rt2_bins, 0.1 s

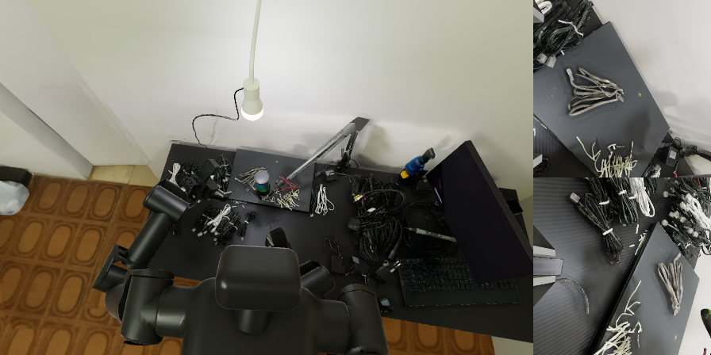R 278 -33 76, 62 35 -70, 49 -87 0, 19. L 463 173 157, 50 -50 -71, -71 -71 0, 107. Camera 4 -14 1261, 41 2 -91, 9 -100 2

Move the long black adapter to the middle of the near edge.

0 128 129 124 126 128 130 255 128 128 128 128 128 128 1
